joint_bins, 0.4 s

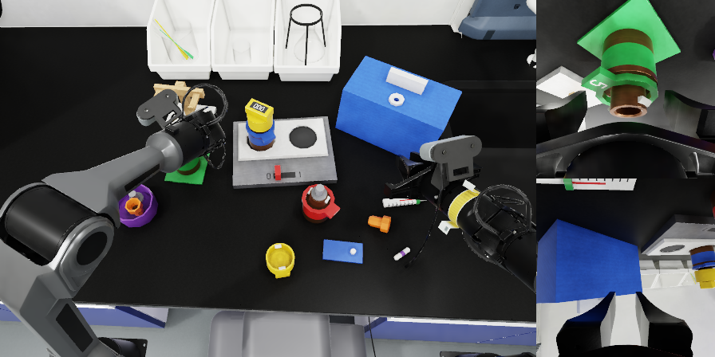R joints 8 75 -27 -44 -16 44, 340 -208 137, 82 31 -48, -30 95 9, 22. L joints -27 111 -74 45 56 -98, 413 236 72, 42 44 -79, -72 69 0, 82. Camera -9 4 697, 48 6 -87, 4 -100 -4

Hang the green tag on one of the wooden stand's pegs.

128 128 128 128 128 128 66 128 129 127 128 129 127 120
